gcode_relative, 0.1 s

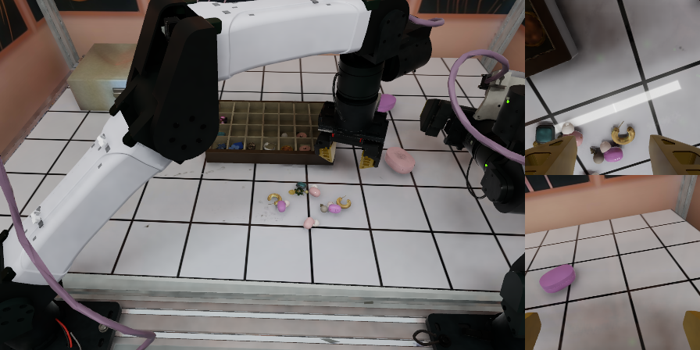R 362 -337 101, 97 -11 -23, -13 -98 -11, 93. L 270 -123 71, 5 -8 -100, -34 -94 6, 41. Camera -151 4 468, 69 3 -72, 3 -100 -1

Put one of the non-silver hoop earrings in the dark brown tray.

T2 G91 G1 X-5.5 Y-1.2 Z-1.8 A0.4 B0.3 C-0.8 S42.0
